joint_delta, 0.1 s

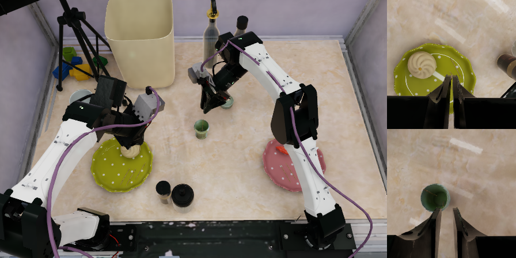R joints 26 143 137 -87 -54 -87, 372 5 115, -39 72 -58, 91 41 -11, 13. L joints -17 71 59 -51 21 31, 242 187 157, 29 -46 -84, -80 -60 5, 1. Camera -159 30 953, 48 1 -88, -1 -100 -1

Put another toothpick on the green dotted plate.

R498499453524465481499 L531447420524386373499
